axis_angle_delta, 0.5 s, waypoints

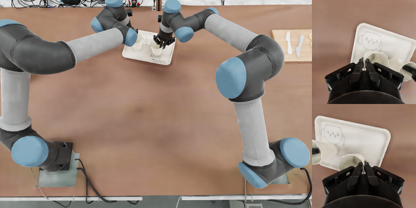R 630 -14 67, 0 14 -99, 1 -99 -14, 6. L 672 176 69, 1 -15 -99, 2 -99 15, 6. Camera -86 10 998, 35 1 -94, 0 -100 -1

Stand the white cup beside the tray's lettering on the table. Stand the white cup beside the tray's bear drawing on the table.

right position: -0.2 -0.8 4.3; gripper: 0.0
left position: -0.1 0.9 4.2; rotation: 0.93 0.36 -0.02 0.5; gripper: 0.0
